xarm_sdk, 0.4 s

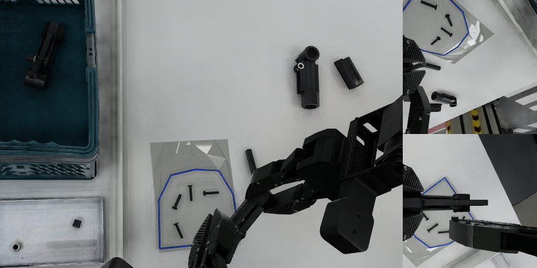R 406 -86 112, -12 36 -93, 53 81 24, 30. L 371 -16 114, 75 -37 -55, 35 -48 80, 10. Camera 295 193 846, 26 -25 -93, -6 -97 24
right.set_servo_cartesian([405.6, -86.3, 112.3, 165.3, -16.8, 151.5])
right.set_gripper_position(239)
left.set_servo_cartesian([371.1, -16.4, 113.6, 124.3, -13.1, 54.6])
left.set_gripper_position(81)

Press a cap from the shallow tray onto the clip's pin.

right.set_servo_cartesian([405.7, -86.6, 112.2, 165.4, -16.8, 151.5])
right.set_gripper_position(0)
left.set_servo_cartesian([368.5, -19.3, 111.0, 124.4, -13.0, 54.6])
left.set_gripper_position(0)
